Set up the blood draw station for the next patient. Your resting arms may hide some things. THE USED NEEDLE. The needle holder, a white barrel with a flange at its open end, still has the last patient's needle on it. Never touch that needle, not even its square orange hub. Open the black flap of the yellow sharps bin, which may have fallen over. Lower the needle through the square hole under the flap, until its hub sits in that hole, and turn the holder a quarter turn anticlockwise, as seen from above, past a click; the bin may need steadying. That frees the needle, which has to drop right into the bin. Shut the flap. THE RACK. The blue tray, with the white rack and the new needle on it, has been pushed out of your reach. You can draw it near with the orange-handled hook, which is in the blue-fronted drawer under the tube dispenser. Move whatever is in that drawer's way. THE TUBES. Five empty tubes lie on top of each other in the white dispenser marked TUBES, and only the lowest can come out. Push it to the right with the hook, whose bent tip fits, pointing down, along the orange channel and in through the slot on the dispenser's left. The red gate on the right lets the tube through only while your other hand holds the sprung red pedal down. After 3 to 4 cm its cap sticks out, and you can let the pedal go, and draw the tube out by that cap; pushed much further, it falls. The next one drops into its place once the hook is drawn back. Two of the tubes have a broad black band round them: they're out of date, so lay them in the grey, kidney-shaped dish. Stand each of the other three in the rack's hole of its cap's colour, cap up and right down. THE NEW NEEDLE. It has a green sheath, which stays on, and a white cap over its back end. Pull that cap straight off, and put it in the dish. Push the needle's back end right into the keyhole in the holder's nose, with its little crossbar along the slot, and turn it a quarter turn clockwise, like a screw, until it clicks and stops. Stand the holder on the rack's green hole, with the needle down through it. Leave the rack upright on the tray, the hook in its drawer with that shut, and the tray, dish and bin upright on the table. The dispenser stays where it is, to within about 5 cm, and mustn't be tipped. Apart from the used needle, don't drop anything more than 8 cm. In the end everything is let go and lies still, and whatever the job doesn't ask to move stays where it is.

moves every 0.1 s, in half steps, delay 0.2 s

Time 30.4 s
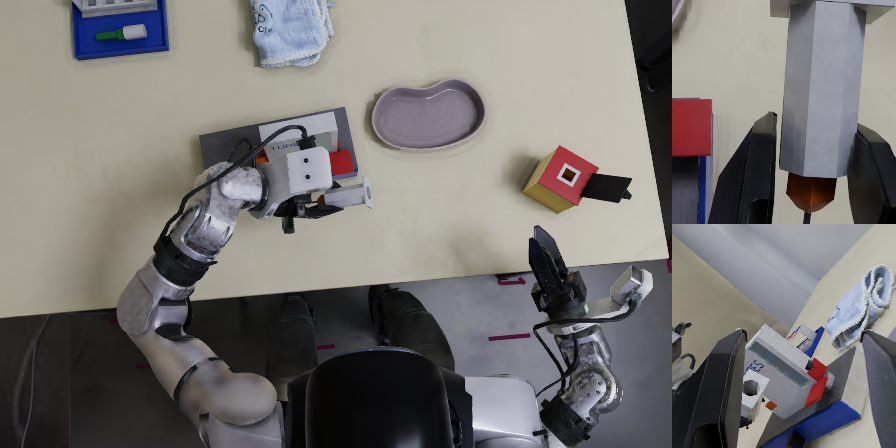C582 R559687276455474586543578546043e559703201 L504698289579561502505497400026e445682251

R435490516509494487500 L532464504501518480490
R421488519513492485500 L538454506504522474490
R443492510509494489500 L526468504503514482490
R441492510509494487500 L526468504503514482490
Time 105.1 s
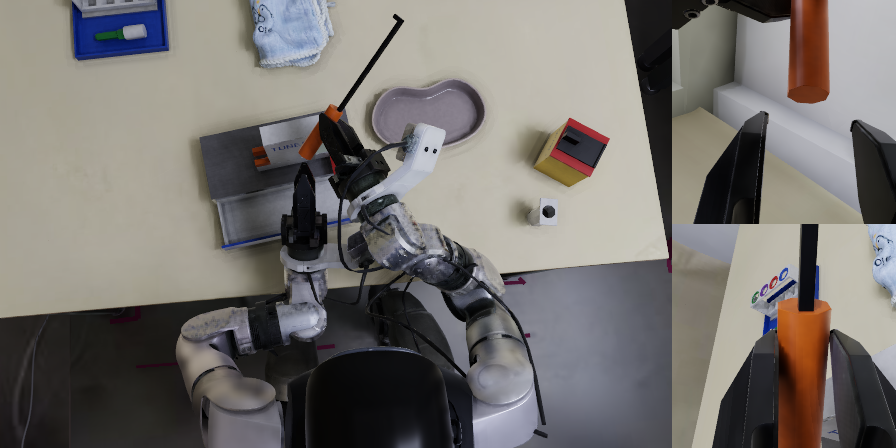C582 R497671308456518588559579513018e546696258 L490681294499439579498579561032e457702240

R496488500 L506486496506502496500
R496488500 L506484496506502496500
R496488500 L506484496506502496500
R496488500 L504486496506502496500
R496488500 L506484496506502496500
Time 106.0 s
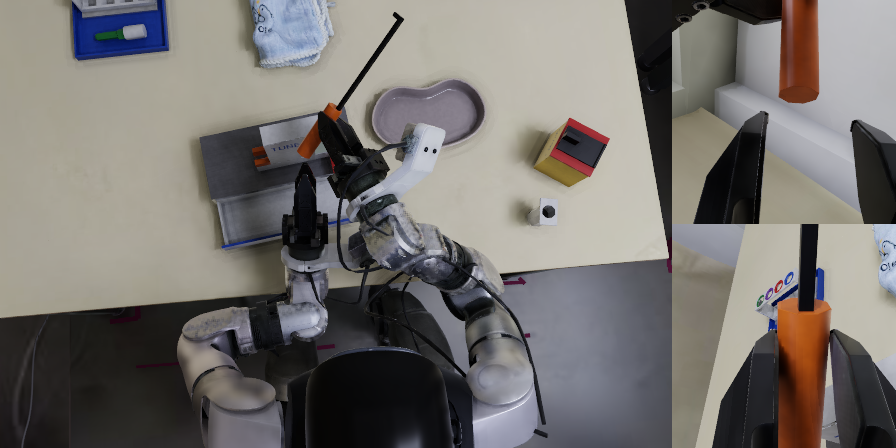C582 R496670308456517588559579514018e546696258 L491681294499439579498579561032e457702240

L504486496506502496500
L506478506504502496500
L505472516
L504464526504502496500
L504464530502502494500
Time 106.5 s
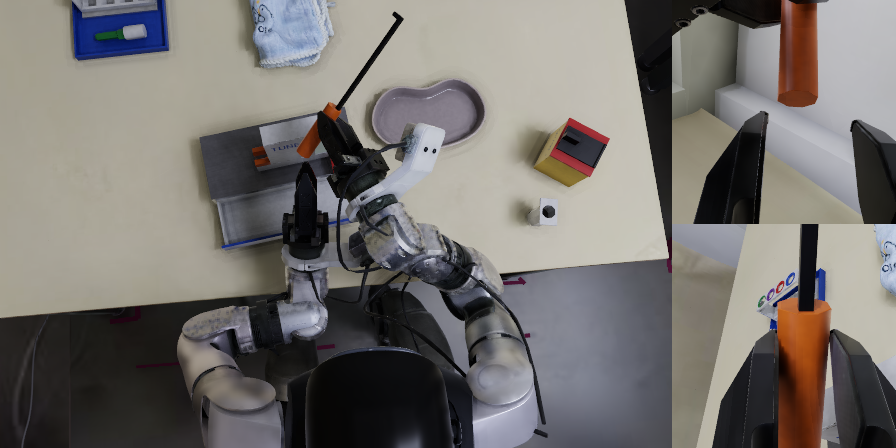C582 R496670308456516588559580515018e545696258 L491680295499438579498579562032e457702241

L504462536502502494500
L504464536502504494500
L503472522e505494510
L501482510
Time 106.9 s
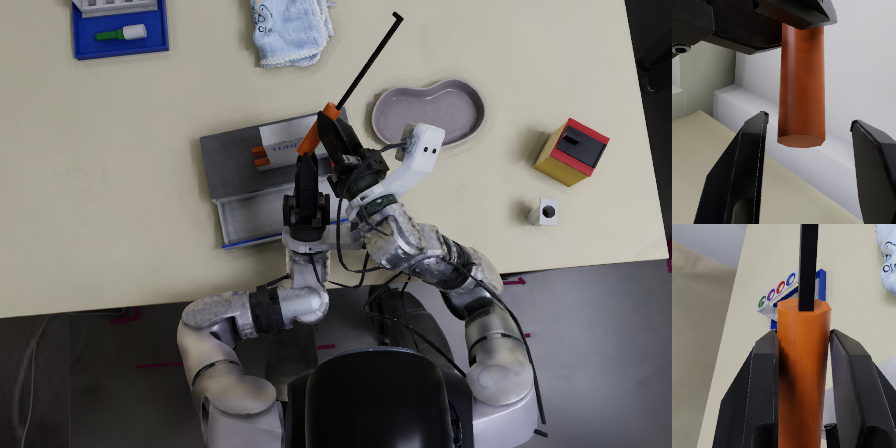C582 R496670308456516588559580515018e545696258 L492675302499438579500579562032e458700245

L500484502
L502484500
L502486498
L502486498
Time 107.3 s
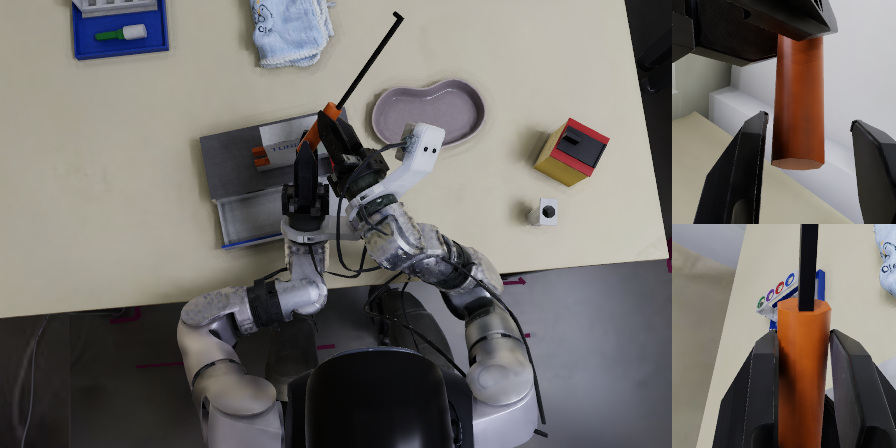C582 R496670308456516588559580514018e545696258 L491675303499439579500579561032e458699246

L504486498
L504486498
L502486498504500498476
L502486498504500498476
L504492502500500496488
R498498498 L504494502498502496492
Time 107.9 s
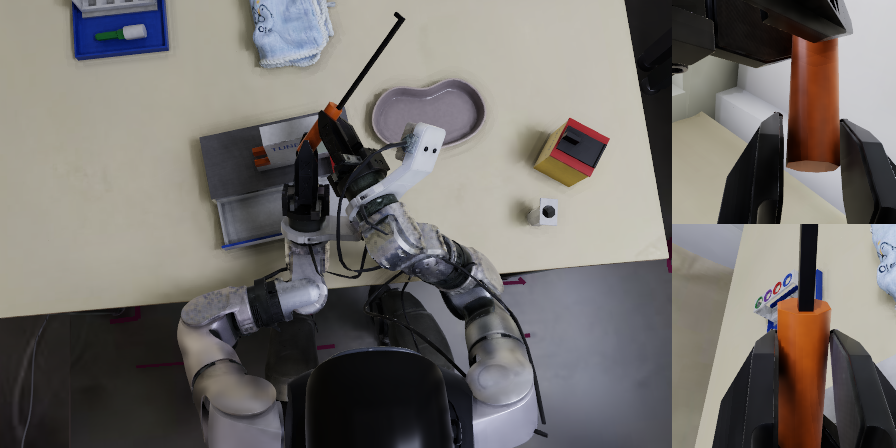C582 R497670308457517589559579513018e545696258 L492673302500437577500577563018e458699246

R498498498 L502494502498500498492
L504494502498502498492
L504494502
L504494502
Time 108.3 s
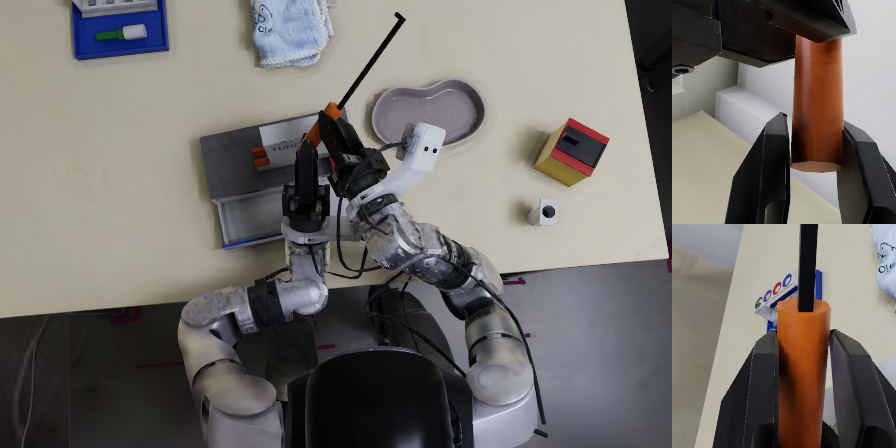C582 R497670308457517589559579514018e546696258 L492673302499437578501578563018e458699246

L504494502
L504494502
L504496504
L504496504
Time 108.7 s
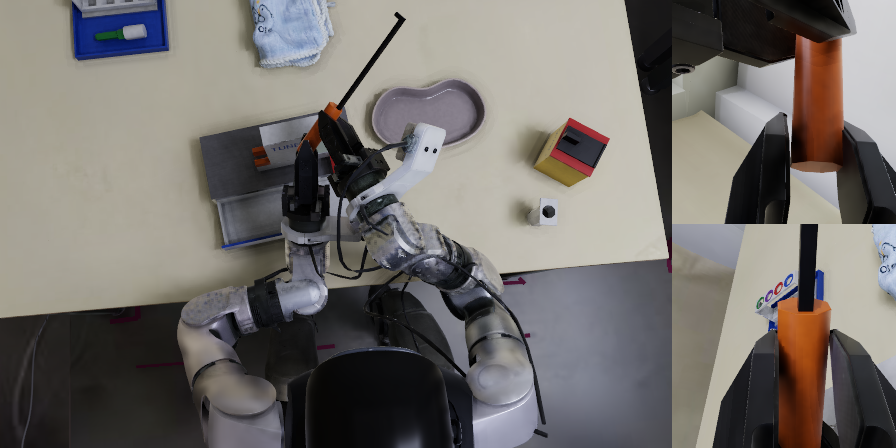C582 R497670308456516589559580514018e546696258 L492673302499437578501578563018e458699246

L504496504
L502496504
R498500498500500498517 L502496504
R498500498500500498517 L502496504
R498500500500500498513 L502496502
R502506502 L502490498
R502506504 L502490498
R502506504 L502490498
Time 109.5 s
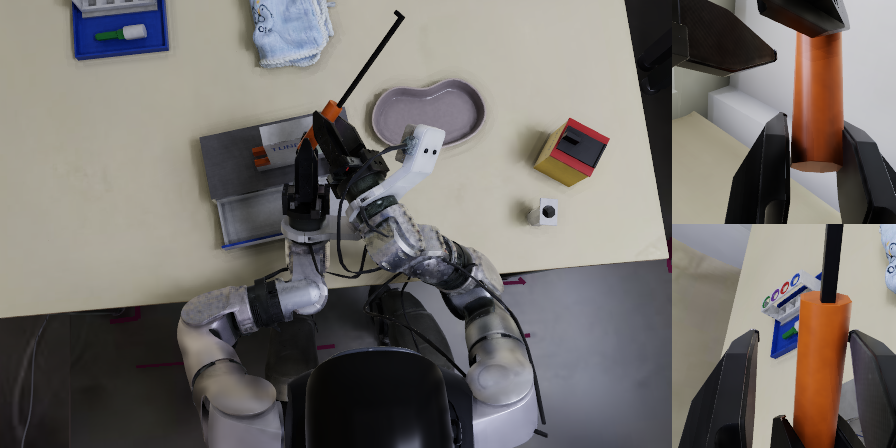C582 R496669308455515588558580516034e546696258 L491674303499439579501579561018e458699246

R502506504 L502490498
R511504487 L502492498
R518500471 L502492498
R527496450 L502492498
R534496442 L502492498
R525504460 L500492498
R511508483 L500492498
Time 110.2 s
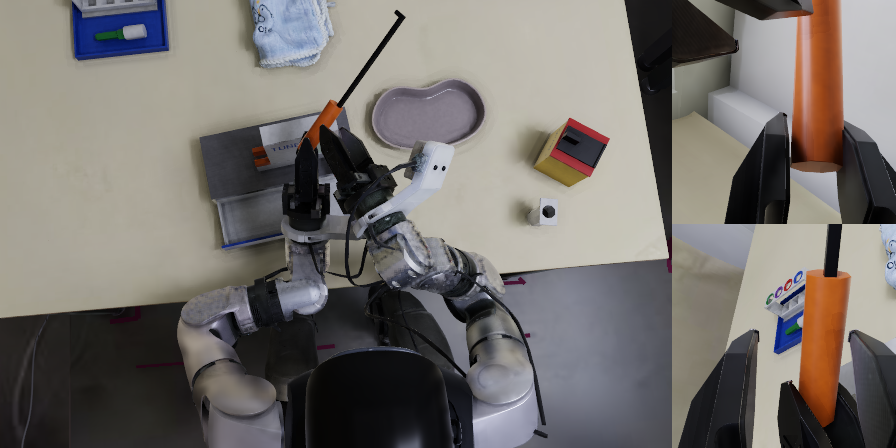C582 R500667300456514588558580517034e546697257 L492674303499439579501579561018e458699246

R504512500494502498500 L475502488499496490490
R504512504494504498500 L445510480491490483490
R506512504494504498500 L425514475487488477490
R506512504494504498500 L421512475488486475490
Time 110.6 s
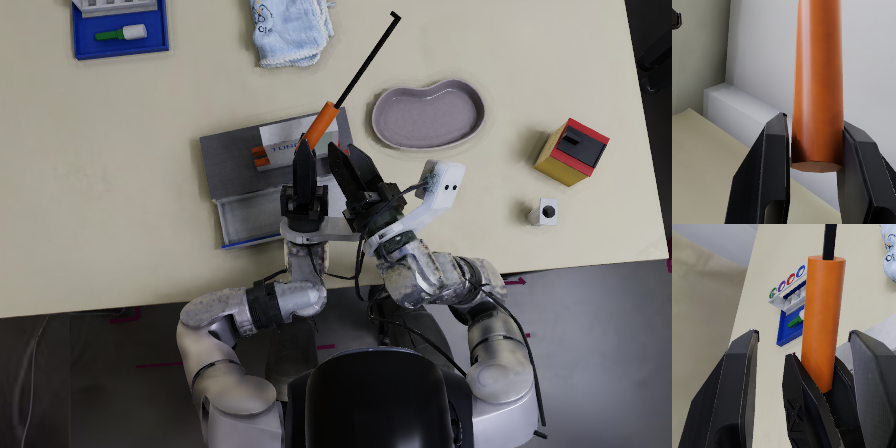C582 R501666298455514588558580517034e547697257 L488676302496442581503581558018e456700243

R504512504494502498500 L427512477489488477490
R504512504496502498500 L427510475491488477490
R506512504496502498500 L427512475489488477490e478506442
R506510504496504498500 L429510475489490477490
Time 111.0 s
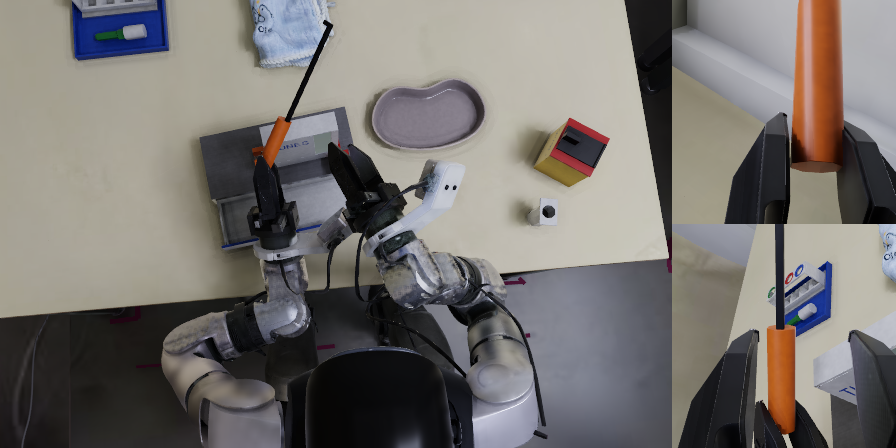C582 R500666297455514588558580517034e547697257 L474681298481453586508587549018e451701234

R506510504494504498500 L427508477491490477490
R506512504494504496500 L425506477491488477490
R504510504494502498500 L429510477489488479490
R504510504 L429510475489488479490
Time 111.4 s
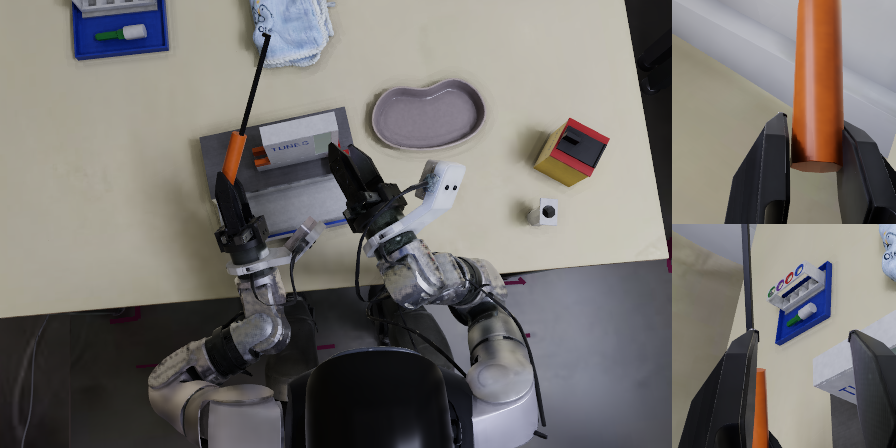C582 R501666297455514588558580517034e547697257 L461685294469465588517590541018e447701224

R504510504 L427514475489488477490
R506510506 L429514477489490479490
R506510506 L427514485489488477490
R506510506 L424516493488486475490
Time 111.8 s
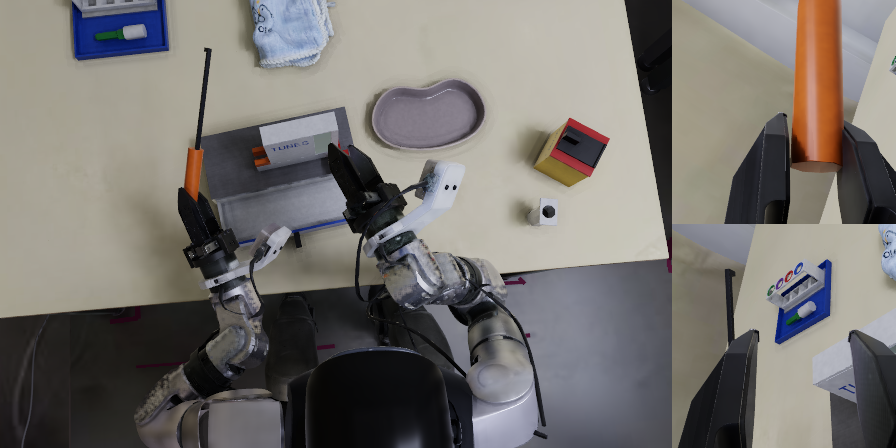C582 R501666297455514588558580517034e547697257 L450689290459477588524591534018e444699216

R504510506496504498500 L440512496489488479490
R504510506496504498500 L445516514487488479490
R506512506496504496500 L444524532483486477490
R506512506496504496500 L456520527487488483490
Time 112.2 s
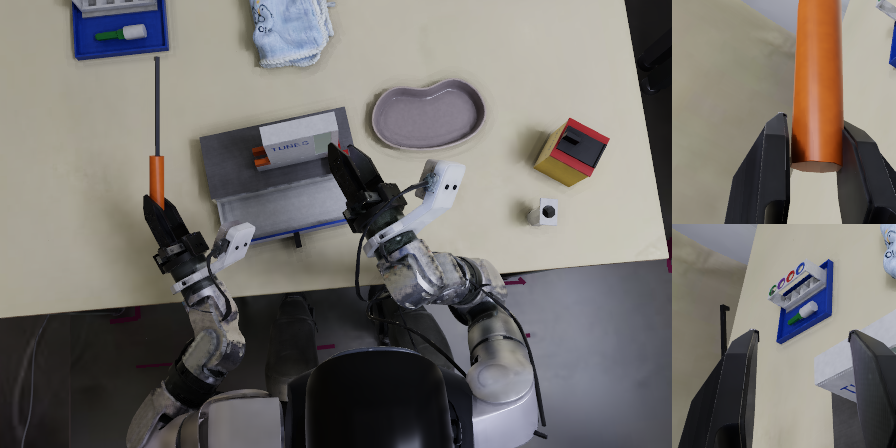C582 R500666297455514588558580517034e547697257 L438693289451492587535590528018e443697212

R506512504496504496500 L456526527483486481490
R504512504496504498500 L453530537481484479490
R504510504496504498500 L460522531485486483490
R506510506496504498500 L456530531481484481490
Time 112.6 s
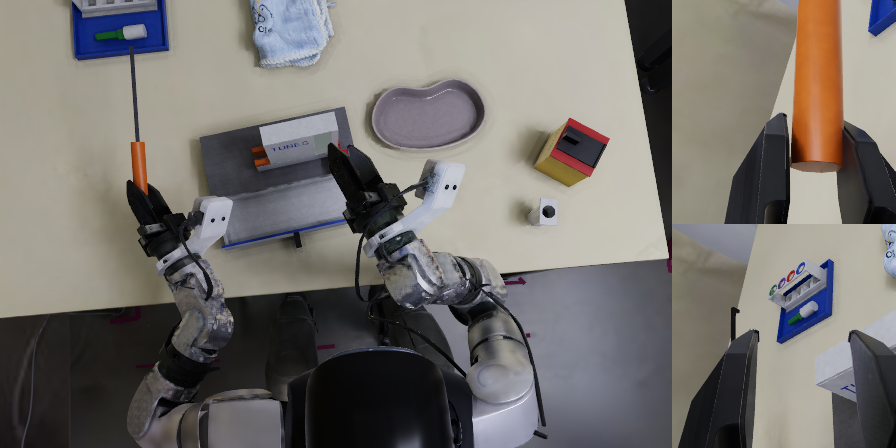C582 R500666297454514588558580517034e547697257 L431697296445506583544587522018e443698218

R506510506496504498500 L449532539479484479490
R506510506496504498500 L456524531485486483490
R506510506494504498500 L454530531483486481490
R506512506494504496500 L451528537481484479490
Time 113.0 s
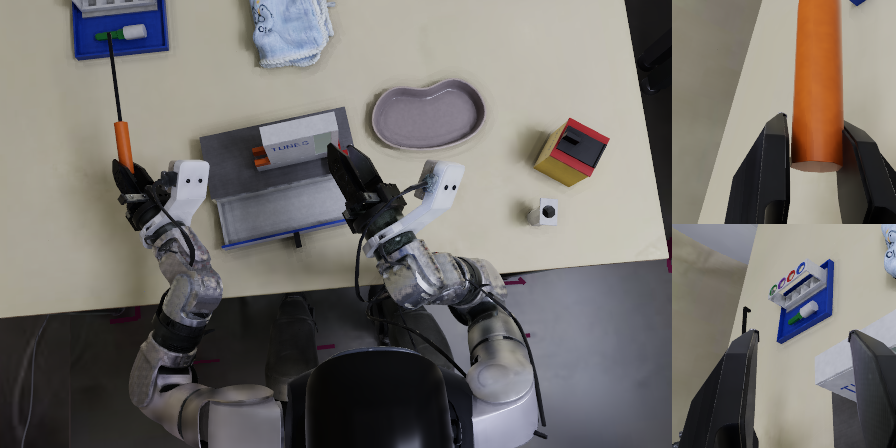C582 R500666297454514588558580517034e547697257 L424703304440525576555582516018e443696230

R506512506494504496500 L458520533485486483490
R506512506496504498500 L460524525485486487490
R506510506496504498500 L466524524487490487490
R506510506496504498500 L468518528489490487490
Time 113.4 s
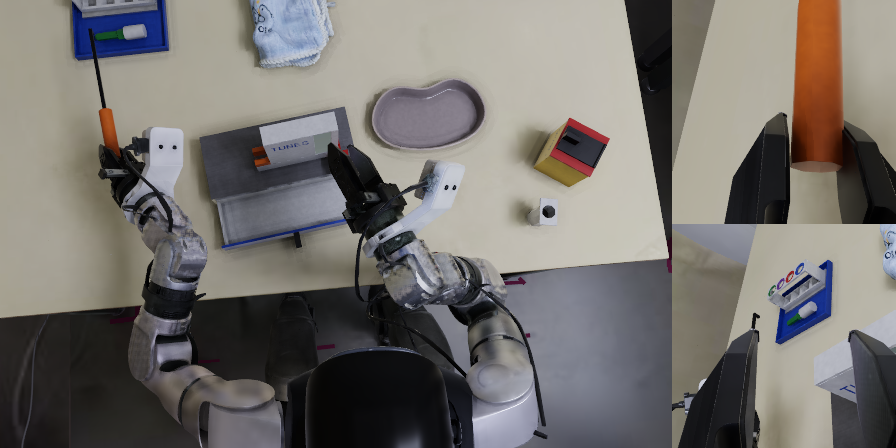C582 R500666297455514588558580517034e547697257 L418706310439538569562577513018e443694237

R506512506494504498500 L472518522491492489490
R506512506494504498500 L479516515492494493490
R506512506494504498500 L487516511496498496490
R506512506494504498500 L491512511498498498490
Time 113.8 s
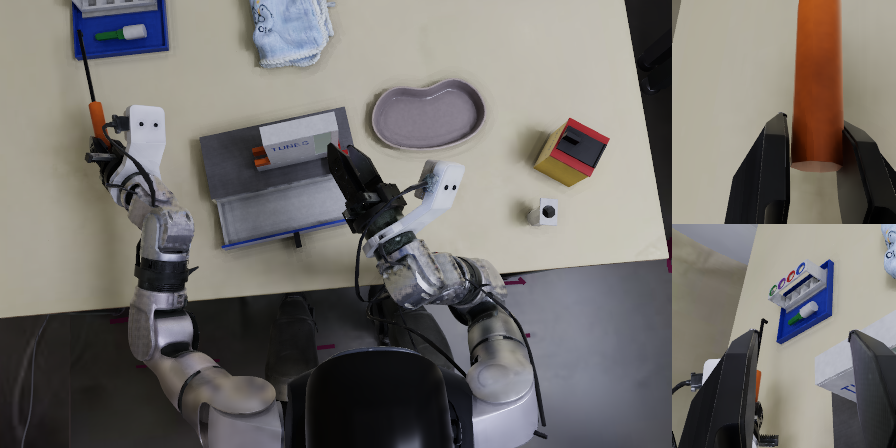C582 R500666297455514588558580517034e547697257 L413710314438547563567573512018e444690244

R506512506496504498500 L493506512
R506508504 L493504512500498500490
R504506502 L493504512500498500490
R502504502 L493502512
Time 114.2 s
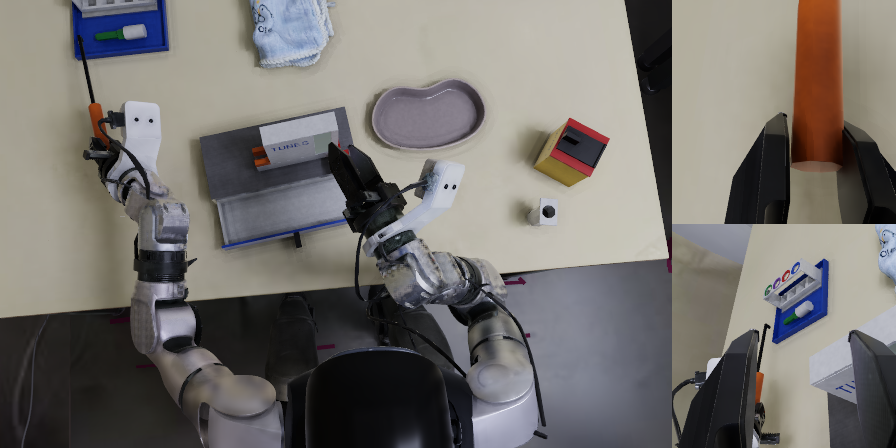C582 R501667298455515588558580516034e547697257 L411715315438551560570571511018e445690246

R502504502 L495498508
R502504502 L497490508
R504504502 L499486508
R504504502 L499488508
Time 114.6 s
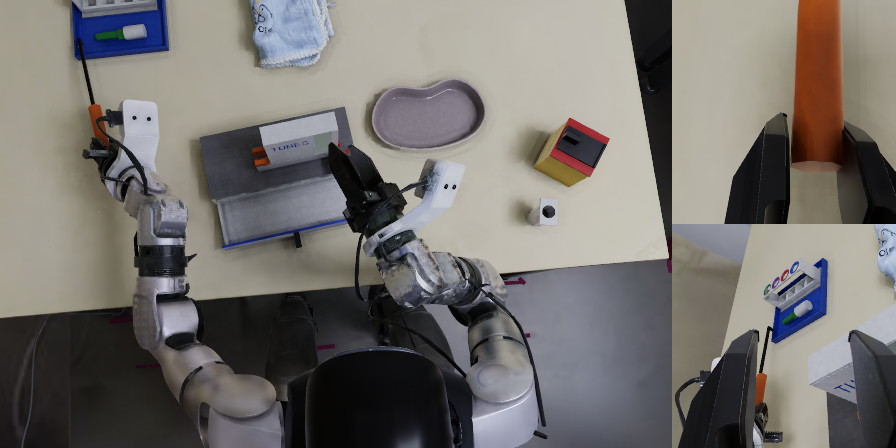C582 R501667298455515588558580516034e547697256 L410716315438553559570570511018e446689247

R504504502 L499486508
R502502502 L500488506
R502502502 L500486506
L500486506
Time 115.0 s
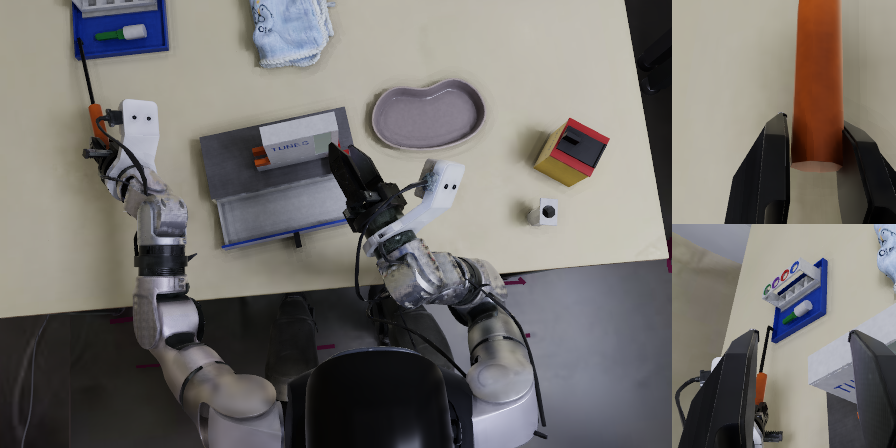C582 R501667298455516588558580515034e547697256 L410716316439553559570570511018e446689247

R502502502 L500486506
R502502502 L500486506
L500486506
L498488506
L498492502
L496496500
L496496500
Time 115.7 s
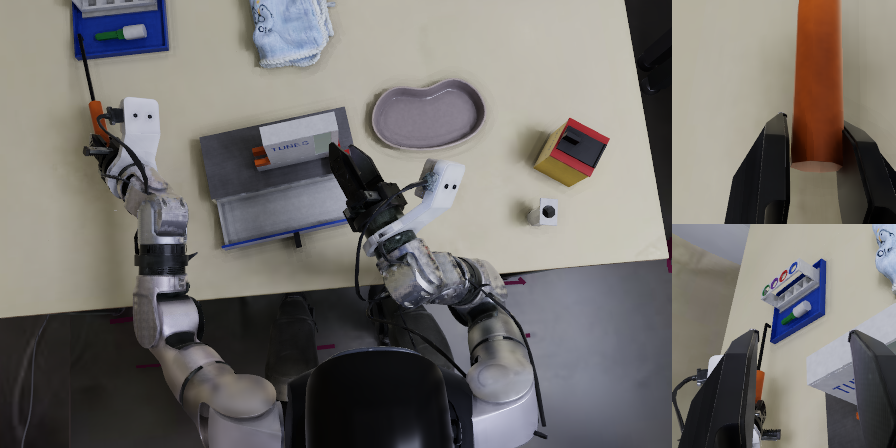C582 R501668298456516588559580515034e547698256 L411715316439551560570571511018e446689247

L496498500
L496498500
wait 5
L496506500
L496514500
L494522500
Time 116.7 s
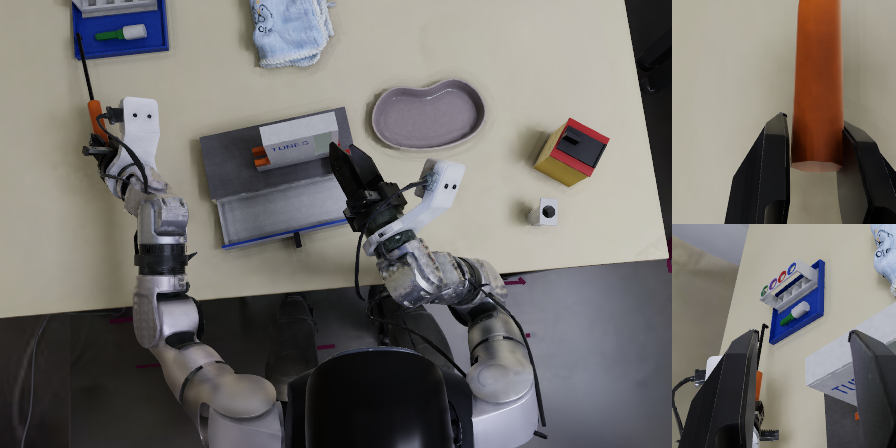C582 R501668298456516588559580515034e547698256 L410715316438551560569571511018e446689247

L496532498
L496534498
L498532496
L500528496
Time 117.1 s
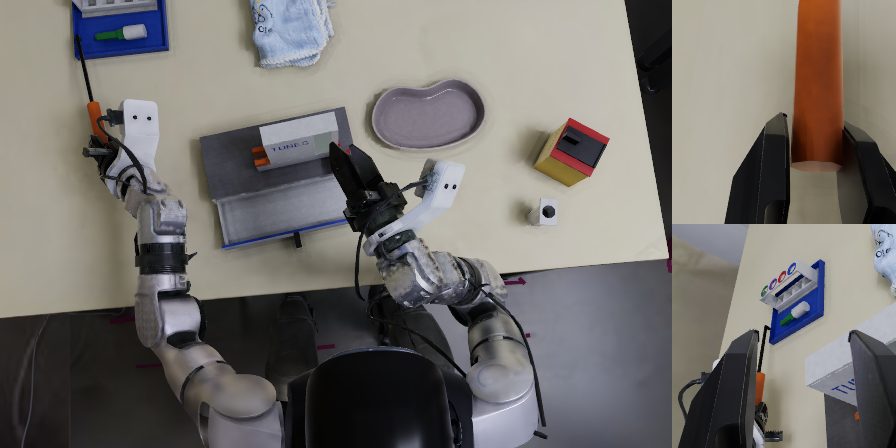C582 R501668298456516588559580515034e547698256 L409719317438550560569572511018e447690247

L500524496
L500518494
L501512492
L505508486498502498490
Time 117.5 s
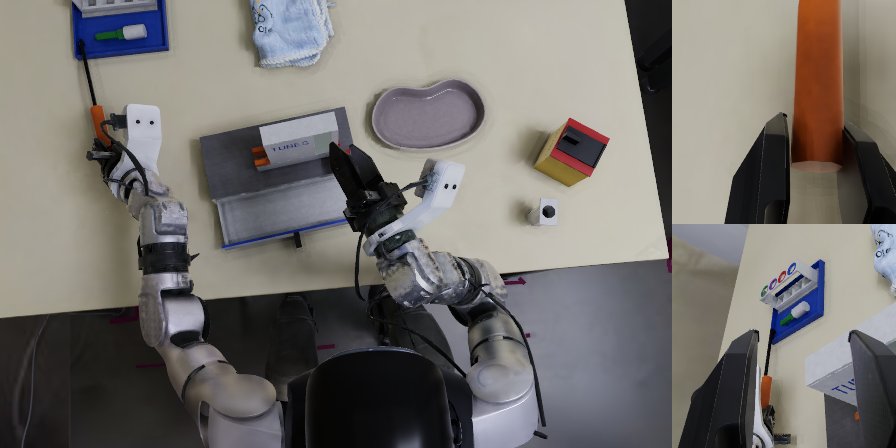C582 R501668298456516588559580515034e547698256 L409722316438550560569572511018e448691247

L507508482
L506506474498502496490
L506506472498502496490
L506506468498504494490
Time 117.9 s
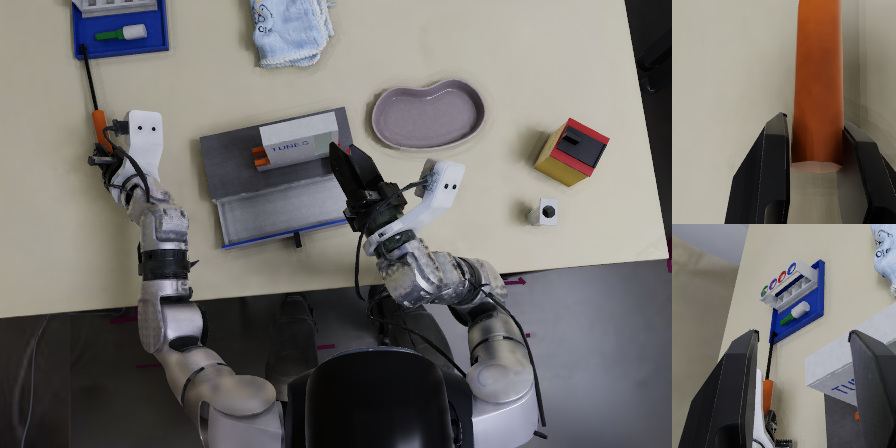C582 R501668298456516588559580515034e547698256 L409722314438550561568573510018e446692244

L508506466498504494490
L509508454498504494490
L512506445500506496490
L512506435500508496490
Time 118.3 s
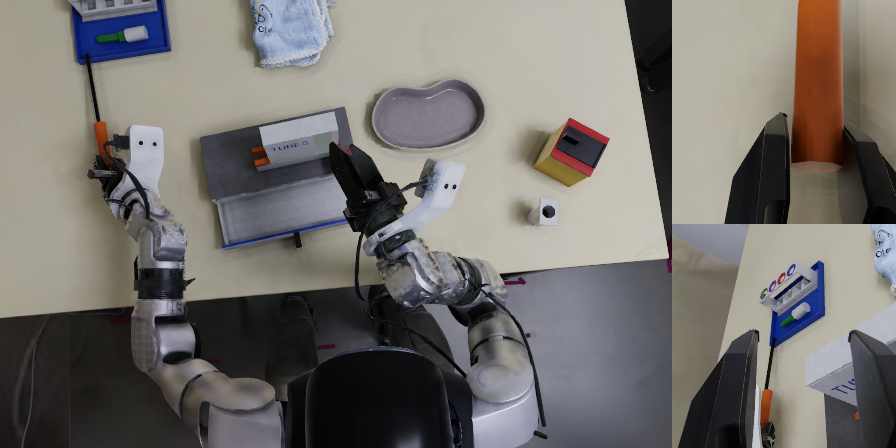C582 R501668298456516588559580515034e547698256 L410722308440550563569572508018e444694236

L513502431500508494490
L513500431500508494490
L511500431500508494490
L511498431500508496490
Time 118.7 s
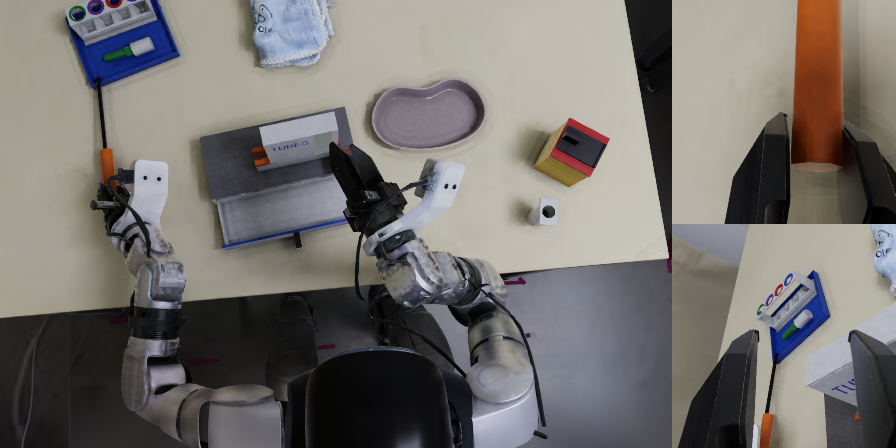C582 R501668298456516588559580515034e547698256 L412723296444550566569572503018e441695224

L511498431500508496490
L511498431500508496490
L509498430502508496490
L509496430502508496490
